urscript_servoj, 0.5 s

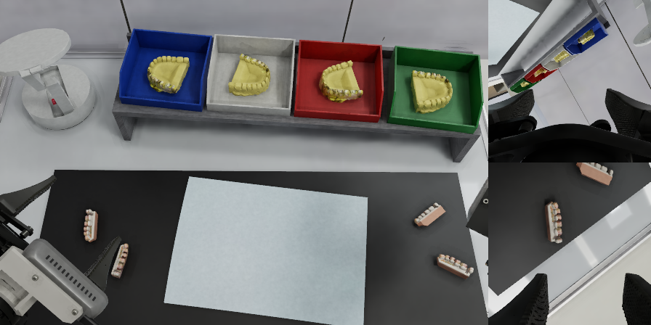R joints 9 52 -35 -9 55 -48, 196 -310 185, 37 -6 -93, 77 -54 34, 43. L joints -26 35 -15 -1 4 33, 224 187 243, 84 -44 -33, 55 68 49, 93. Camera 1 -1 770, 48 0 -88, -2 -100 -1
servoj([0.1519, 0.9050, -0.6040, -0.1510, 0.9547, -0.8346]) # right
rq_move(145) # right
servoj([-0.4469, 0.6147, -0.2625, -0.0153, 0.0619, 0.5715]) # left
rq_move(18) # left

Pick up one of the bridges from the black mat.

servoj([0.2200, 1.3844, -0.7673, -0.2428, 0.8499, -1.3732]) # right
rq_move(148) # right
servoj([-0.4118, 1.0253, -0.2782, 0.7547, -0.5496, 0.3513]) # left
rq_move(21) # left
